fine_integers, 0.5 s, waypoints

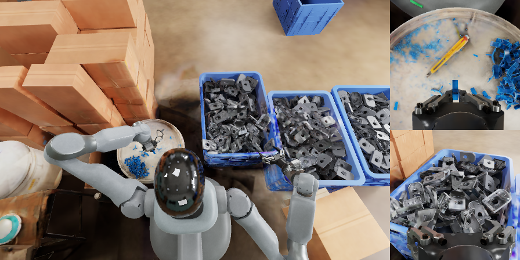R 305 -459 547, 76 30 -58, 37 -93 1, 97. L 332 247 415, 0 0 -100, -52 85 0, 10. Camera -47 -39 1570, 42 0 -91, 1 -100 0
30452,-45942,54702,-26006,-5023,-13512,9660,33226,24718,41545,8486,-30202,12,995

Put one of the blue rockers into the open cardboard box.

30452,-45942,54702,-26006,-5023,-13512,9660,33118,24692,42285,8471,-30202,36,0
